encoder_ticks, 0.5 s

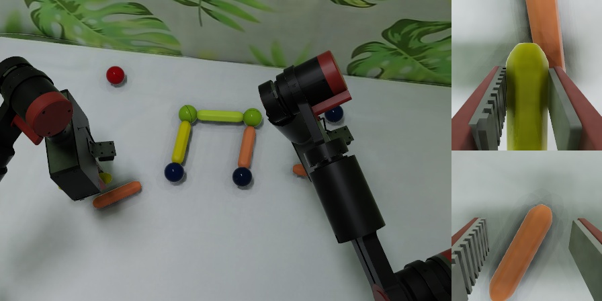R joints 149 -112 -105 -46 -24 106 85, 481 -183 59, 17 -39 -90, -91 -41 0, 46. L joints -117 -96 124 -94 -19 114 28, 425 206 57, -1 -15 -99, -94 -32 6, 21. Camera 55 -34 932, 44 3 -90, 6 -100 0
3740,777,851,1529,1773,3257,3014,46,719,957,3464,976,1826,3347,2367,21

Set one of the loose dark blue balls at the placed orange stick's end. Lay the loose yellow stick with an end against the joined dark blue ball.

3740,777,851,1529,1773,3257,3014,45,772,880,3558,965,1985,3336,2040,0
